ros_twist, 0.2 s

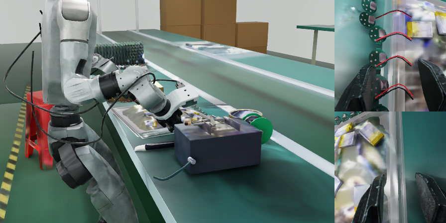R 253 -204 19, 63 42 -65, 12 -88 -46, 32. L 221 55 19, 71 -22 -67, 10 -91 41, 41. Camera -52 -1109 337, 27 92 -28, 96 -28 -2

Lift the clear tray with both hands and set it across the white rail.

right_twist: {linear: {x: 0.002, y: -0.004, z: 0.001}, angular: {x: 0.00, y: 0.00, z: 0.00}}
right_gripper: {position: 0.032}
left_twist: {linear: {x: 0.008, y: -0.004, z: 0.011}, angular: {x: -0.03, y: -0.03, z: 0.01}}
left_gripper: {position: 0.040}
